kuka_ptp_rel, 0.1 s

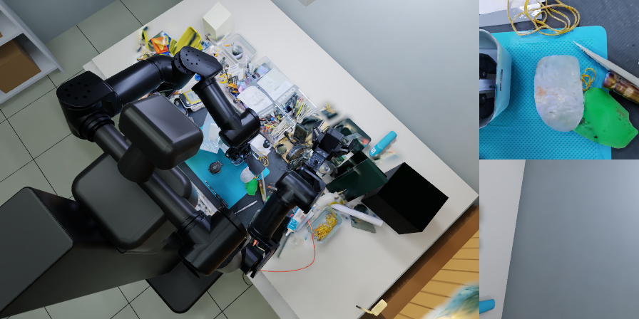R joints 0 -10 -1 -118 -9 42 4, 563 -240 242, 95 12 -28, 13 -99 1, 107. L joints -71 5 -112 -92 67 69 0, 295 -18 17, 1 0 -100, -100 10 -1, 13. Camera 32 -283 1234, 21 20 -96, 70 -72 0

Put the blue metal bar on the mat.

L: PTP_REL {A1 0.02, A2 -0.05, A3 -0.05, A4 0.12, A5 -0.12, A6 -0.08, A7 -0.11}
L: GRIP(12.2)
